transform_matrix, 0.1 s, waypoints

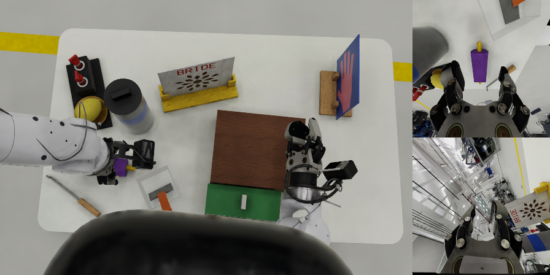R 394 -212 247, 100 -3 -4, -2 53 -85, 35. L 287 231 99, 1 -10 -99, -100 -4 0, 80. Camera 170 -9 1092, 20 2 -98, 8 -100 0
right matrix: -0.047 -0.017 0.999 0.394 -0.850 0.526 -0.031 -0.212 -0.525 -0.850 -0.039 0.247; gripper: 0.035
left matrix: 0.038 -0.999 0.007 0.287 -0.994 -0.038 -0.102 0.231 0.102 -0.003 -0.995 0.099; gripper: 0.080

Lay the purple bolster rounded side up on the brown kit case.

right matrix: -0.047 -0.015 0.999 0.393 -0.850 0.526 -0.032 -0.212 -0.525 -0.850 -0.038 0.247
left matrix: 0.027 -1.000 0.007 0.288 -0.995 -0.027 -0.100 0.245 0.101 -0.004 -0.995 0.081
